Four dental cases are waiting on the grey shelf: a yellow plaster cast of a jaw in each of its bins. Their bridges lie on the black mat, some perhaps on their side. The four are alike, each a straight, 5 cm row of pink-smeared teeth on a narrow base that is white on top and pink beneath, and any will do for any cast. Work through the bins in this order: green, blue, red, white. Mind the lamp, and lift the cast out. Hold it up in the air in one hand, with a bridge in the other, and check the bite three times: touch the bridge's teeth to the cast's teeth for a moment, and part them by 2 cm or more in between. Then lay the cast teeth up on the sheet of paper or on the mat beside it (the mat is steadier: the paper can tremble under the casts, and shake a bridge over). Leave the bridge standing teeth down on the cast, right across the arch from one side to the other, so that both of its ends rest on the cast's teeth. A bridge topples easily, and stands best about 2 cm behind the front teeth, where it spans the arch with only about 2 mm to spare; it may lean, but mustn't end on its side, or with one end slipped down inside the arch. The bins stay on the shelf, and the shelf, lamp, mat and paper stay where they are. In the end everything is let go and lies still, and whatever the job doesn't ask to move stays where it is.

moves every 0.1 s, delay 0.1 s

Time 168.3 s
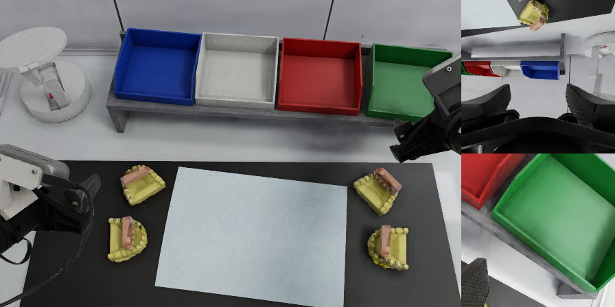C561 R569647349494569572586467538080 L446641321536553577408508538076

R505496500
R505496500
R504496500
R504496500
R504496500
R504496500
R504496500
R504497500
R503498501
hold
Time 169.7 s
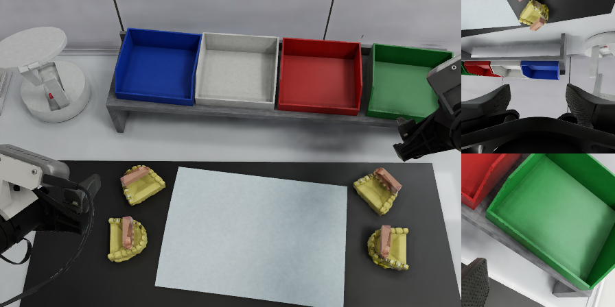C561 R570646349495569572587467537080 L446641321536553577408508538076

hold
hold
hold
hold
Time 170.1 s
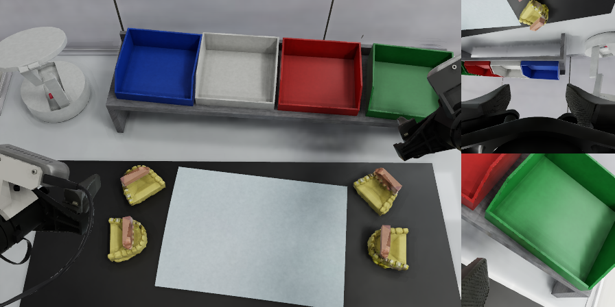C561 R570646349495569572587467537080 L446641321536553577408508538076

hold
hold
hold
hold
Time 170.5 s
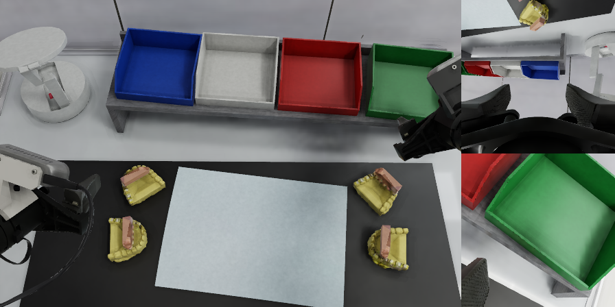C561 R570646349495569572586467538080 L446641321536553577408508538076

done
